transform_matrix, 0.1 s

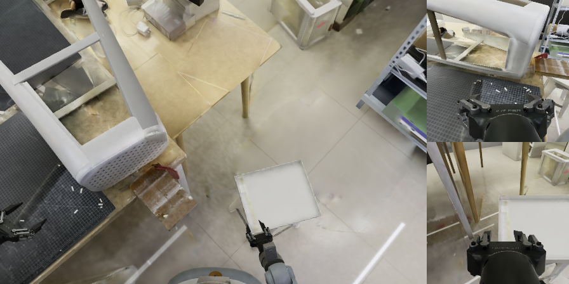R 332 -154 -215, 74 23 -64, 29 -96 -1, 50. L 294 584 142, 71 -41 -57, -49 -87 2, 102. Camera 75 -4 1303, 38 2 -93, 3 -100 -1
right matrix: 0.613 0.288 0.736 0.332 0.179 -0.958 0.225 -0.154 0.770 -0.006 -0.638 -0.215; gripper: 0.050
left matrix: 0.508 -0.485 0.712 0.294 -0.265 -0.874 -0.407 0.584 0.820 0.018 -0.572 0.142; gripper: 0.102

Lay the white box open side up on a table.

right matrix: 0.612 0.291 0.735 0.333 0.182 -0.957 0.227 -0.149 0.770 -0.005 -0.639 -0.225; gripper: 0.049
